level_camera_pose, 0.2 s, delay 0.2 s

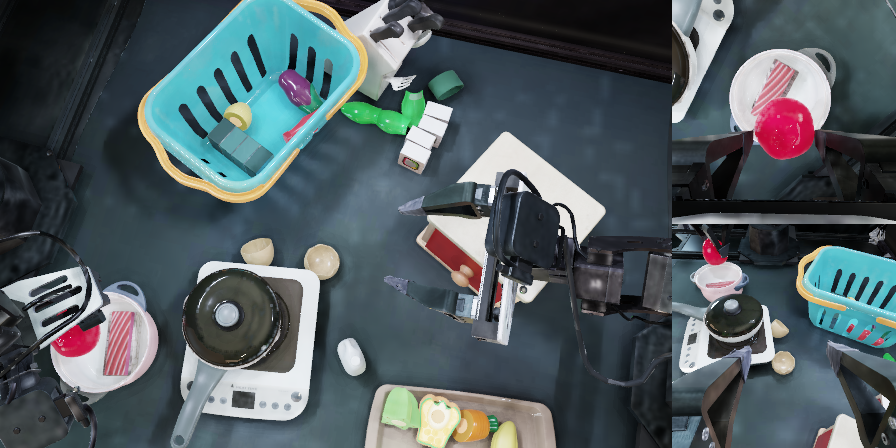R 63 504 128, -90 38 22, 22 -5 97, 62. L -285 586 59, -1 100 0, -89 -1 -46, 51. Camera 706, 0 96 28, 100 0 0
R516626282410538522522495597062 L429646265499600500411499454051

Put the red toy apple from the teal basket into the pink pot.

L428647264498600501411499454010
